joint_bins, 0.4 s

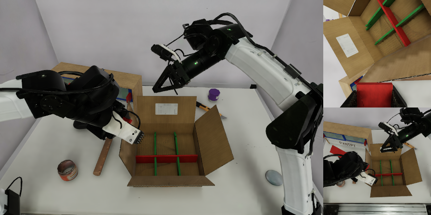R joints 38 120 136 -74 -52 -8, 286 -6 330, -23 82 -52, -79 15 59, 50. L joints -61 82 81 -53 -13 71, 214 96 250, 48 -38 -79, -63 48 -61, 43. Camera -183 -18 678, 74 0 -67, 2 -100 2

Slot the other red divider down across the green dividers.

130 127 124 132 128 129 133 107 162 150 135 109 135 88
